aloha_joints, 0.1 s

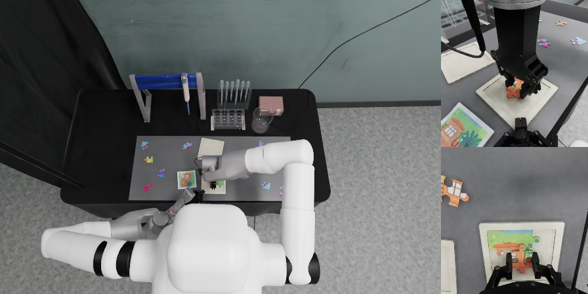R joints 97 6 -125 -92 -99 -55 -12, 325 6 20, 0 0 -100, -100 -3 0, 28. L joints -18 60 84 -117 -35 -4 27, 271 54 18, 64 -61 -47, -69 -72 0, 0. Camera 19 -30 1186, 38 1 -93, 4 -100 1
[-0.311, 1.042, 1.474, -2.034, -0.611, -0.072, 0.463, 0.00, 1.701, 0.113, -2.178, -1.604, -1.725, -0.954, -0.207, 0.40]

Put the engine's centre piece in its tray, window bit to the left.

[-0.311, 1.042, 1.474, -2.034, -0.611, -0.072, 0.463, 0.00, 1.701, 0.113, -2.177, -1.604, -1.723, -0.954, -0.205, 0.34]
